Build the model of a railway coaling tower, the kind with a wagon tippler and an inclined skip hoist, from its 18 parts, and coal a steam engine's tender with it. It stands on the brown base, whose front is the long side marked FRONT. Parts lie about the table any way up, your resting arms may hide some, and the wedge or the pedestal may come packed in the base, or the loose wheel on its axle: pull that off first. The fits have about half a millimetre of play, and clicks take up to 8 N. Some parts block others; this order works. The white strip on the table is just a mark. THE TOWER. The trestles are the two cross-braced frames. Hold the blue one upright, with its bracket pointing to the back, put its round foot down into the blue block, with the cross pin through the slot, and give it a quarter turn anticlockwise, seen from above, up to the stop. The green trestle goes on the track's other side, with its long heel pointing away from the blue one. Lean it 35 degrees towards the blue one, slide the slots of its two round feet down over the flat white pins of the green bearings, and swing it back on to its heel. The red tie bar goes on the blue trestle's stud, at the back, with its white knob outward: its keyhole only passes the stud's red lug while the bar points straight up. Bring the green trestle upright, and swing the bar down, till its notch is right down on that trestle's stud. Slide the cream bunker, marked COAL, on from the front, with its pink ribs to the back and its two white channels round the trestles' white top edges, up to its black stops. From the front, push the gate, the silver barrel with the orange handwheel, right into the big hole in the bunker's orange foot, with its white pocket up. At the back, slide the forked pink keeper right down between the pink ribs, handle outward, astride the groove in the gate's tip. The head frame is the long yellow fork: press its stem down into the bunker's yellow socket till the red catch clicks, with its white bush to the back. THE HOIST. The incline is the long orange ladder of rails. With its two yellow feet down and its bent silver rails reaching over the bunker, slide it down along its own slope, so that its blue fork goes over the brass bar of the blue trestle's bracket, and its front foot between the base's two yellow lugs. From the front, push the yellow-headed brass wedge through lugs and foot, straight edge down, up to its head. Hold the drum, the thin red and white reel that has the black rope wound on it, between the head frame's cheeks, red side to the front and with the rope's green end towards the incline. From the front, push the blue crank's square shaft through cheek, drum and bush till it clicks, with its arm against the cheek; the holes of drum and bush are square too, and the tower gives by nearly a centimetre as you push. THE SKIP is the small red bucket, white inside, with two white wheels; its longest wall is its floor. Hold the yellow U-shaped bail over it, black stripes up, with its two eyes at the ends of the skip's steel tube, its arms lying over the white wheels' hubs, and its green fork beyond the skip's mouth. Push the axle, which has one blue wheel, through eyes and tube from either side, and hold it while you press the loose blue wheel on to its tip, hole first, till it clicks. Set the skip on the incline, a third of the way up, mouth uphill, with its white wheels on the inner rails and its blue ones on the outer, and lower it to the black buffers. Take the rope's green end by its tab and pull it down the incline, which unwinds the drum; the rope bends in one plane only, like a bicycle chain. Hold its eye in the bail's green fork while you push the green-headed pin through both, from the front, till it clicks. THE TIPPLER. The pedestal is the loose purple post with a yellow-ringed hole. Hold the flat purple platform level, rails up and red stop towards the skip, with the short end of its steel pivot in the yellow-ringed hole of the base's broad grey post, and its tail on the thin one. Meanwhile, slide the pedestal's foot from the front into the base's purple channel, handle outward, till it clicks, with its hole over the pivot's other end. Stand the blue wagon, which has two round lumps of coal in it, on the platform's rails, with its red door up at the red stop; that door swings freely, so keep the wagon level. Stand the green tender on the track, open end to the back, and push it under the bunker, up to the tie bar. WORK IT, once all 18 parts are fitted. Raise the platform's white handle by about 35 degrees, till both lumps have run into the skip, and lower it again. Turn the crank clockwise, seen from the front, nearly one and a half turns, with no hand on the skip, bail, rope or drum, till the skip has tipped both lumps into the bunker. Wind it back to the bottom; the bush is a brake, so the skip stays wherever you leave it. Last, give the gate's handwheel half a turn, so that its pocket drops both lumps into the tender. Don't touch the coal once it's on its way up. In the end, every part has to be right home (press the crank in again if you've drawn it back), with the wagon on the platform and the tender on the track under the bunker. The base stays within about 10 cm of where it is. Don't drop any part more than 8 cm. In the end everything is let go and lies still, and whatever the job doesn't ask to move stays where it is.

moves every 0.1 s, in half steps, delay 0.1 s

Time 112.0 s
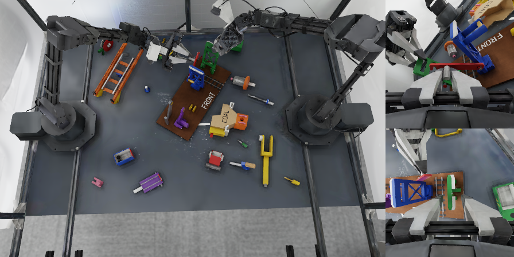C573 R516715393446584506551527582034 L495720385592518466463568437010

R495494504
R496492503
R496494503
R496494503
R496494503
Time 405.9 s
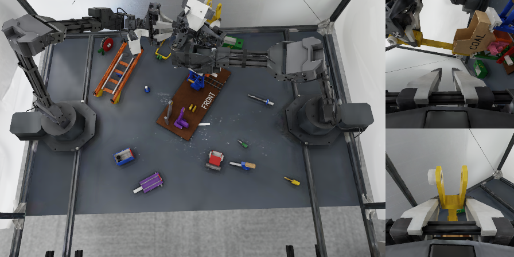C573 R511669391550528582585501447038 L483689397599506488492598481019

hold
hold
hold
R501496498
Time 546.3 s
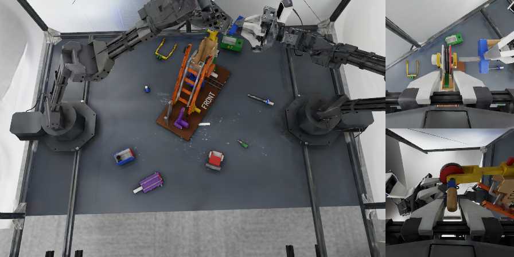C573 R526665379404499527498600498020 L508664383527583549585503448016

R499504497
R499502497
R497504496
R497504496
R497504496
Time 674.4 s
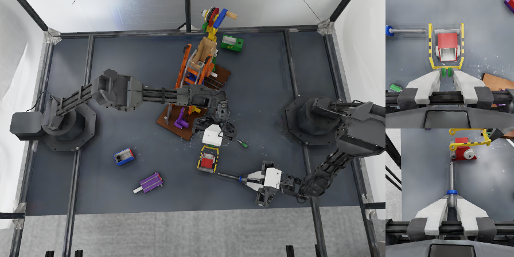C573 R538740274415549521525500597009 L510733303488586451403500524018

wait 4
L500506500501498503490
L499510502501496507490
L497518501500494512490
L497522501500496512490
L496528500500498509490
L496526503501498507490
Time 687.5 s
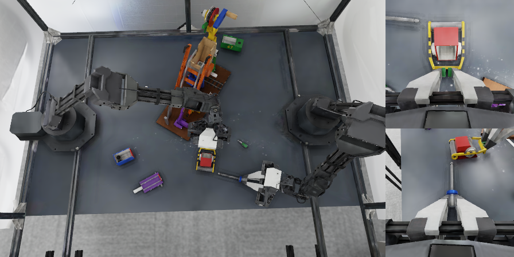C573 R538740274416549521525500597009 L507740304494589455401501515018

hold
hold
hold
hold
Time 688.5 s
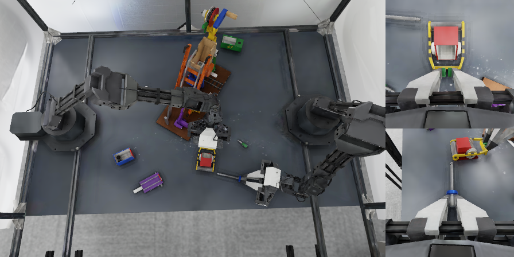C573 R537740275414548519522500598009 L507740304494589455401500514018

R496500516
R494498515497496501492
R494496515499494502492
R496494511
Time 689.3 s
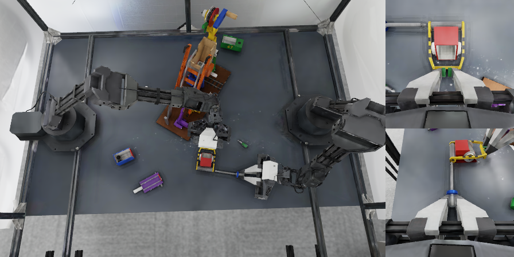C573 R535741279413548513515500599009 L507740304494589455401500514018

R499496506
R500494504
R500496504
R501496507
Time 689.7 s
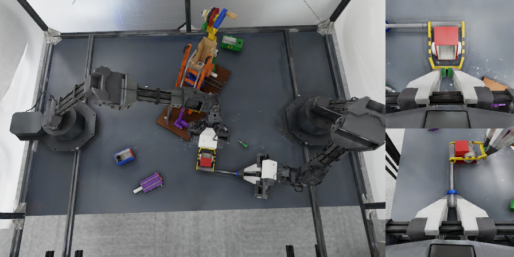C573 R535741279413548512514500599009 L507740304494589455401500514018

R500498504
hold
hold
hold
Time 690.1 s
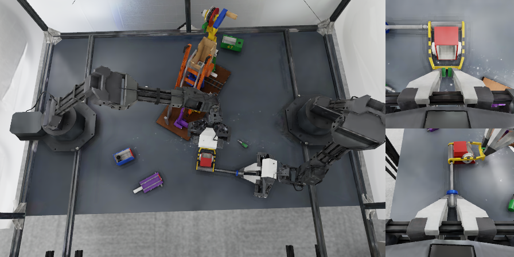C573 R535740280413548513515501599009 L507740304494589455401500514018

hold
R500498500
R498496499
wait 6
R497500501
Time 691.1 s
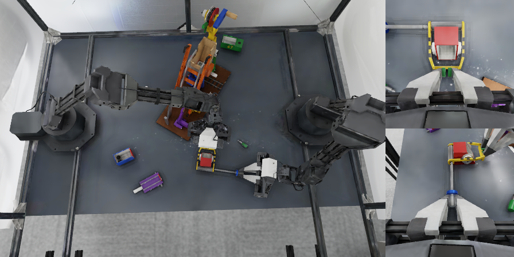C573 R535740280413548513515501599009 L507740304494589455401500514018

R496500500
R495500497
R495500497
R495500497
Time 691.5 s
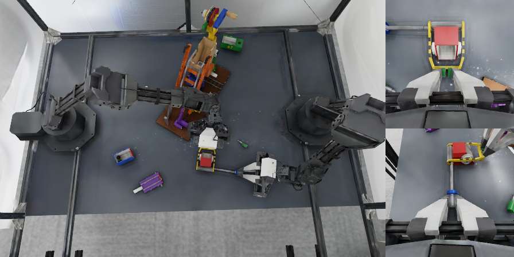C573 R535740280413548513515501599009 L507740304494589455401500514018

R493500496
R493498496
R490500497
R489498496
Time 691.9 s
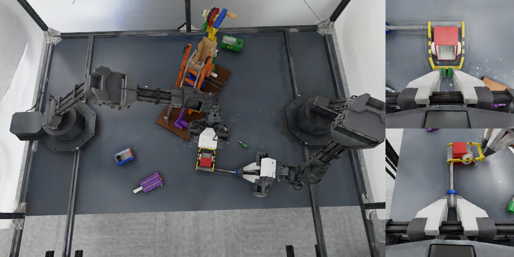C573 R534740280413548513515500599009 L507740304493589455401500515018

R488500498
R488498498
R488498498
R488498498 L499504497
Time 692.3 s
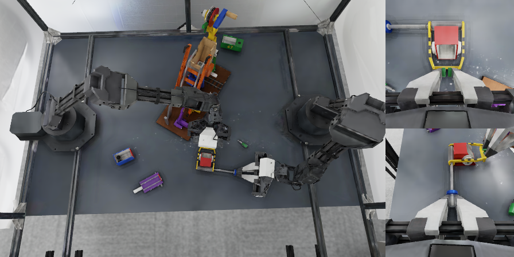C573 R533740280413548512515501599009 L507740304494589455401501514018

R488498498 L499502497
R488498498500500500491 L497502496
R487500499 L497502496
R487500499 L497502496
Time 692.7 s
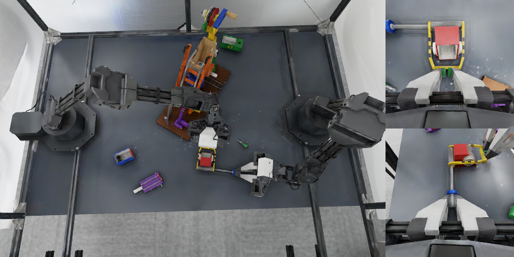C573 R532740280413549513514500599009 L508740305494589455401501514018

R488498498
R488500498
R489500496
R489500496 L498504499
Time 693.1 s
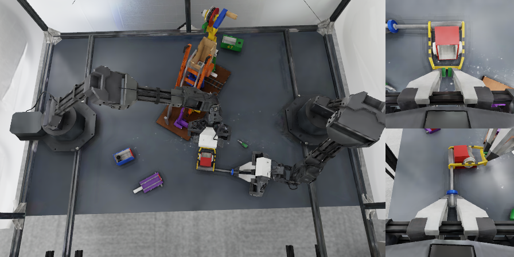C573 R531740280414549513515500599009 L508740305494589455401501514018

R488500498
R490500497
R490500497
R492500498
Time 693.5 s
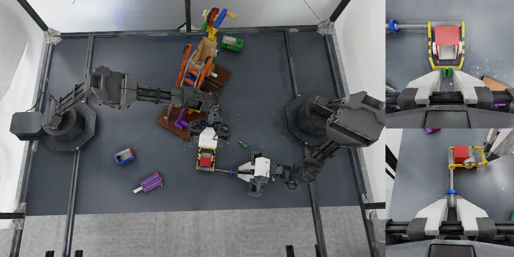C573 R530740280414549512514500599009 L507740304494589455401501514018

R493500496
R494500499
R492500498
R494500499
R495500502
R496500503
hold
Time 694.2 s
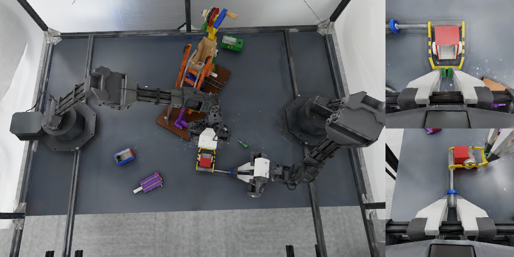C573 R530740280413549512514501599009 L507740304494589455401500515018

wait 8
R495500502
R493500501
R490500501
R489500503
R487500502
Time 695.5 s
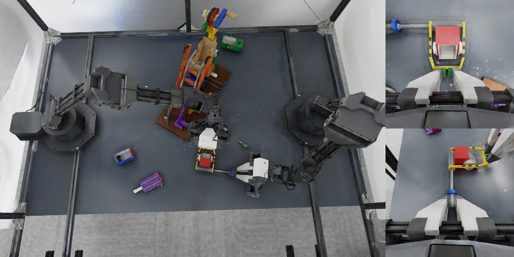C573 R529740280413548512514500599009 L507740304494589455401500515018

R487500502
R485498503499500497492
R490502501
R495502493 L496500495
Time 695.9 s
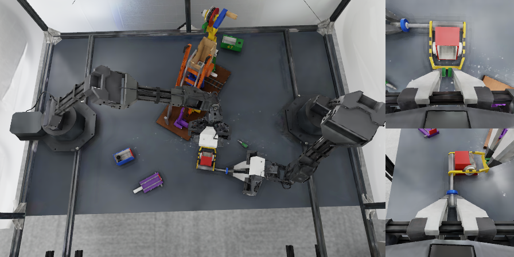C573 R525740282414548514516500599009 L508740305495589455401501513018

R499500490497496501492 L495500493
R497500489 L495500493
R498500487499498502492 L497500494
R497500489 L497500494
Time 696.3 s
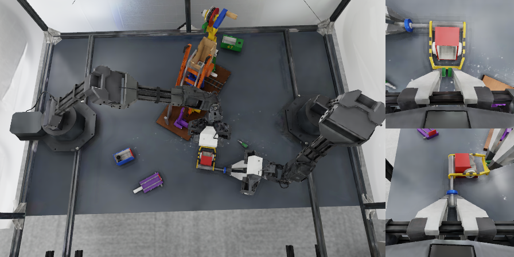C573 R524740282413548514516500599009 L508740305495589455401501513018

R498502492 L497500496
R497500494
R497500494
R495500493
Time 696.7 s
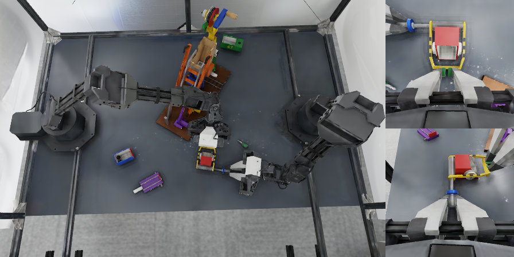C573 R523740282413547514516500599009 L508740305494589455401501514018

R495502493
R495502493
R495504493
R498502492
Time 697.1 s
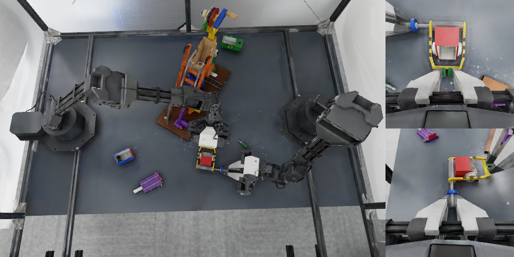C573 R521740282413547515517501599009 L508740305494589455401501514018

R500502491
R505502491
R505504491
R507502492
R505502491
R507502492
R504502493
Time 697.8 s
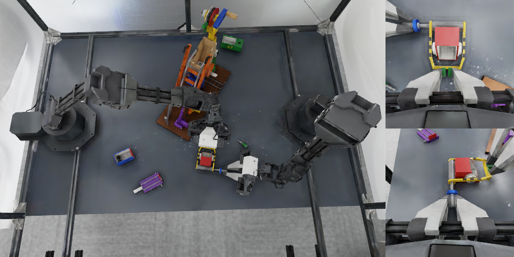C573 R520740282413547514517501599009 L508740305494589455401501514018

R506502494
R506500494
R505500496
R503500495
R502500497
R502500497
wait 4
R498500499
R496500500
R493500501
R490500501
R492500502
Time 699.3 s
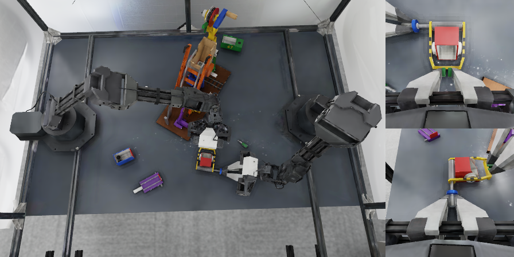C573 R521740281413548513516501599009 L507740304494589455401501514018

R489498503
R486498504
R484498505
R483498506 L503500504
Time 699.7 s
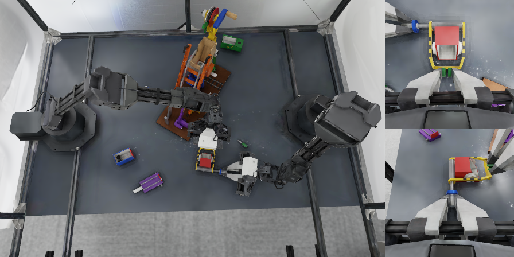C573 R520740281413548513515501599009 L507740304493589455401500515018

R481498505 L503500504
R483498506501502503491 L503500504
R481496505
R481496505 L502502505
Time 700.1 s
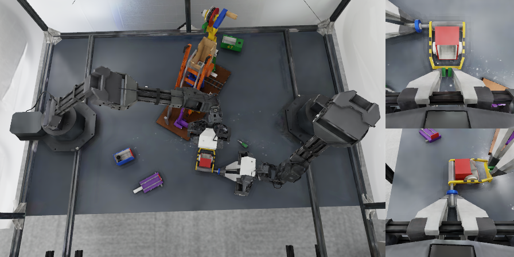C573 R519740281413548513515501599009 L507740304494589455401500515018

R480496507
R480498507
R478496506499504502491
R500500500500500500491
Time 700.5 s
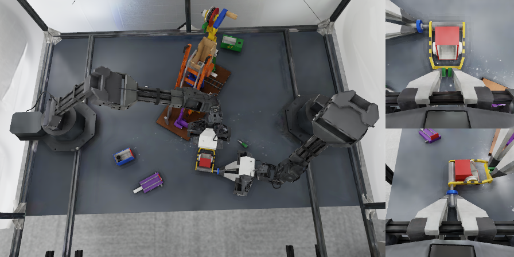C573 R518740281413548513515501599009 L507740304493589455401500515018

R500500500
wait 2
R496498503
R495500502
R493500501
R490498501
R489498503
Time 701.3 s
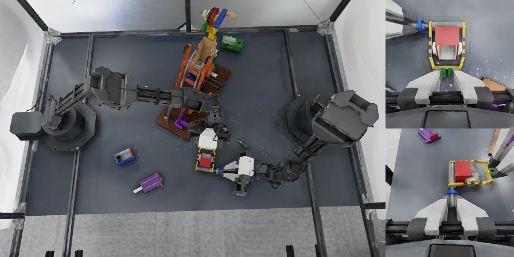C573 R518740281413548513515501599009 L507740304494589455401500515018

R488498500500502500491
R487498499
R486496501
R486498501
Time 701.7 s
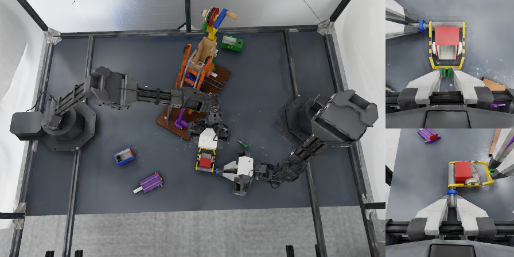C573 R517740282414548513515500599009 L507740304494589455401500514018

R484494500
R484496500
R484496500498502503491
R486496501
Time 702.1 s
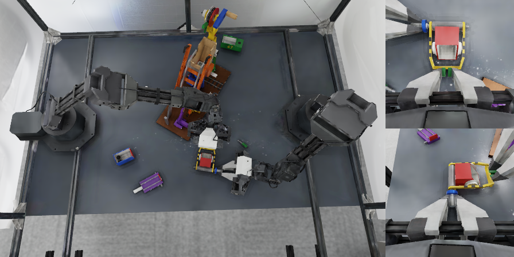C573 R516740282414549514516500599009 L507740304494589455401500514018

R488496500
R489494499
R489496499
R489496499
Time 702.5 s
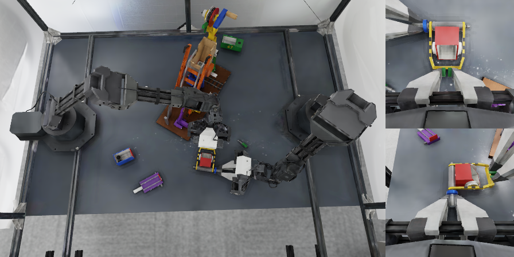C573 R516740282414548514516500599009 L507740304494589455401500514018

R491496500
R494496499
R496496500
R497496498
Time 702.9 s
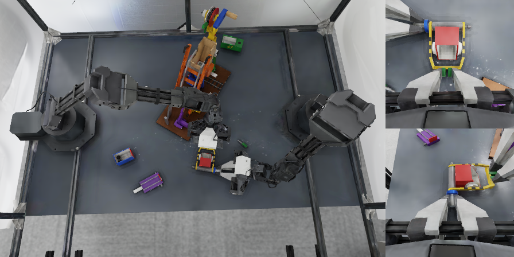C573 R515740282413548514516501599009 L507740304494589455401500515018

R496496500
R497496501
hold
R500500500500500500491
R502504501501500498491
R502504501
R502504501
R502504501
R502504501
R502504501
hold
L501500498503500499514
L501500498503500499509
L497500496500500500506
R505504503 L495498493
R504502505 L496496491
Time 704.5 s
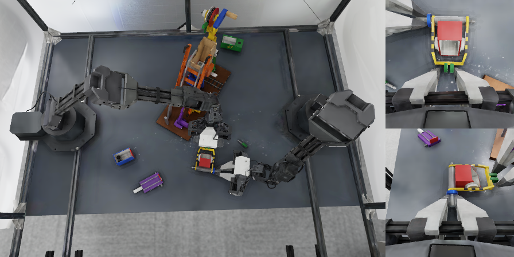C573 R514740281413548513516501599009 L508740305495590456401501513026

R504504505 L494500490
R505504503 L493500492
R504502505 L496498491
R503502504 L496500495
R503502504 L496500495
L498498495
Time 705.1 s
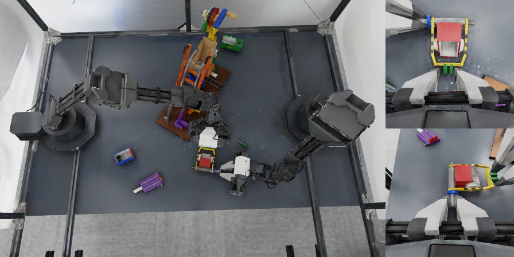C573 R515740282413548514516501599009 L508740305495589456401501513026

hold
hold
hold
hold
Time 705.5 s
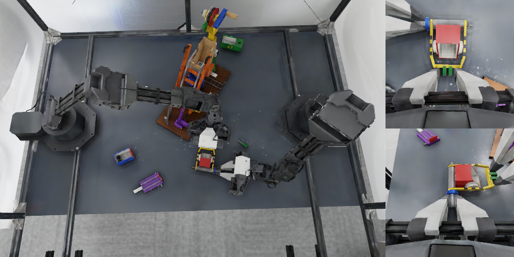C573 R515740282413548514516501599009 L507740304494589455401501514026

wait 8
L501486507
L502472513
L498454520498490503500
L496442523498480508500
L491452520496466511506
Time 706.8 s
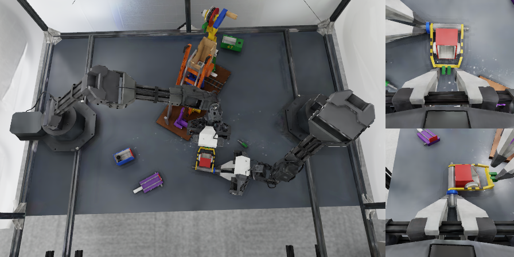C573 R515740282413548514516501599009 L506734305494589455401498510026

L487466511493460512506
L480480503492458514500
L474486497493458517500
L473490499492458518500
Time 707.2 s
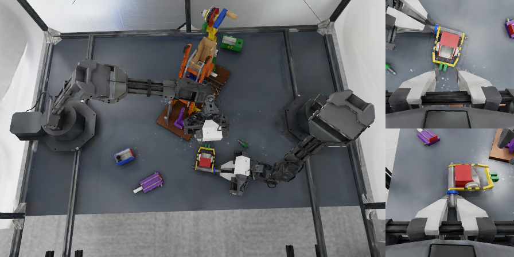C573 R515740282413548514516501599009 L504727305499587450402490485032

L473490499490458517500
L472490501492458518500
L472492501492458518500
L474494501491460520500
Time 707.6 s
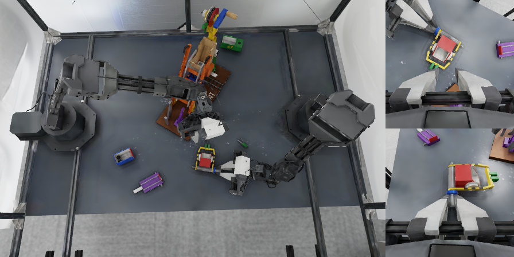C573 R515740282413548514516501599009 L500724303503584446410479462032

L471496502491460520500
L471496502491458520500
L471498502491458520500
L470498504491458520500
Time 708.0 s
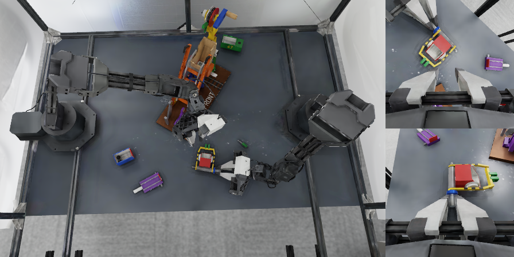C573 R515740282413548514516501599009 L495721302507582443425467442032

L469500503490460522500
L470500504490460522500
L468504505490460522500
L468504505490460522500
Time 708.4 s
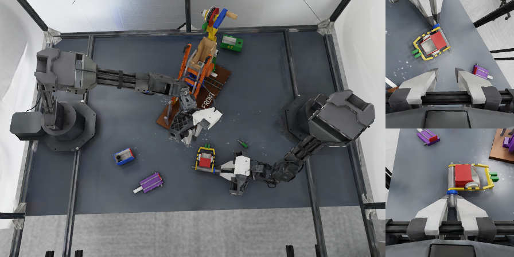C573 R515740282413548514516501599009 L490718301512579440446455429032

L468506505490460522500
L468506505490460522500
L468508505490460522500
L465510506489460524500
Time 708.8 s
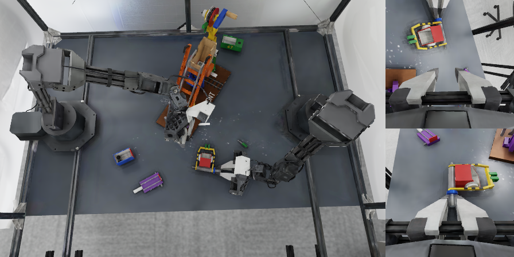C573 R515740282413548514516501599009 L485716301517577439471445422032

L467514507489460524500
L464514507489460524500
L464514507489460524500
L464516507488462525500
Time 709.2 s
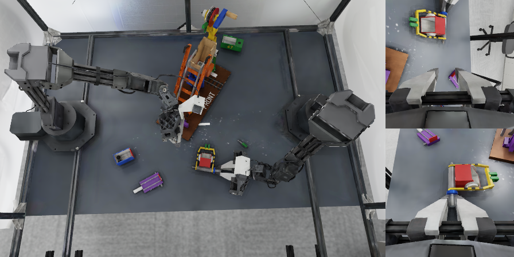C573 R515740282413548514516501599009 L480715300523575438497437422032

L464518507488462525500
L461520508488460525500
L461522508488462525500
L458524509488462525500
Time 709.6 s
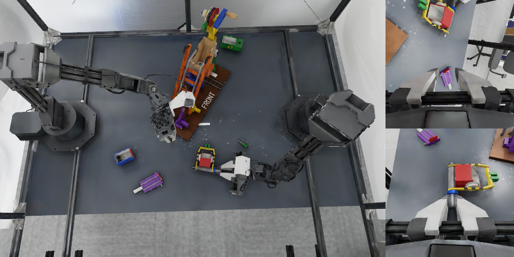C573 R515740282413548514516501599009 L474715300528573438523432430032

L460524510488462525500
L460524510490462526500
L457528511489462528500
L456530510487462527500
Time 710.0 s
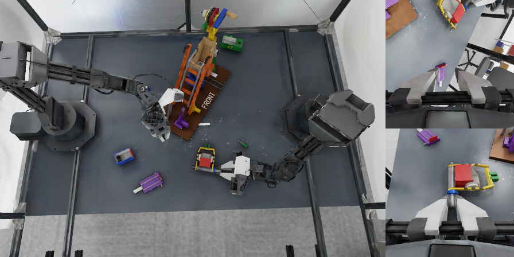C573 R515740282413548514516501599009 L468715301533573439547432444032

L456530510487462527500
L456530510487462527500
L456534510487462527500
L455534511487460527500
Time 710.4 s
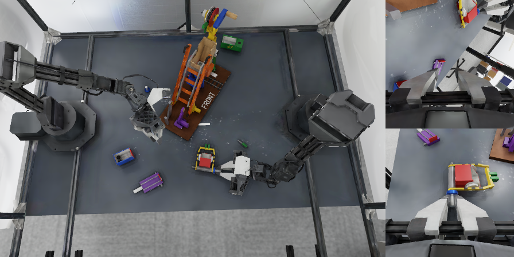C573 R515740282413548514516501599009 L461716301537572441566435463032

L453536510487462527500
L454538513487462527500
L454538516486462529500
L457538519486462529500
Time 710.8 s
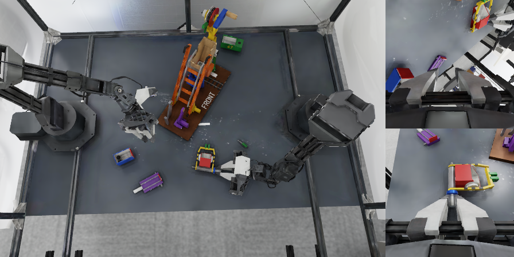C573 R515740282413548514516501599009 L455718302542571444580442486032

L461538524486462529500
L469538535486462529500
L477536545486462529500
L486534561484460528500
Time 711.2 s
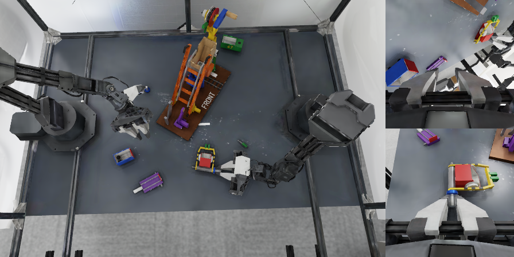C573 R515740282413548514516501599009 L452719308546572448587452511032

L493532574483462527500
L495534582484466525500
L499532584484468525500
L501528572487474520500
